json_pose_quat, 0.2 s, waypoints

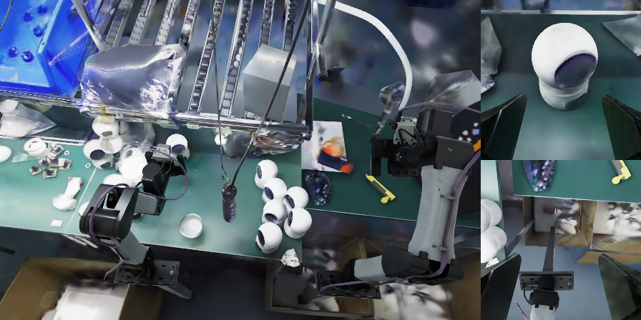R 268 -389 308, 48 -1 -88, 0 -100 2, 87. L 414 314 92, 99 -5 -14, -6 -100 0, 87. Camera -134 26 983, 53 2 -85, 5 -100 1
{"right": {"position": [0.268, -0.389, 0.308], "rotation": [0.009, 0.969, 0.004, 0.247], "gripper": 0.087}, "left": {"position": [0.414, 0.314, 0.092], "rotation": [0.018, 0.756, -0.021, 0.654], "gripper": 0.087}}

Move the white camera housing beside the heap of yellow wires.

{"left": {"position": [0.440, 0.313, 0.092], "rotation": [0.018, 0.760, -0.021, 0.649]}}
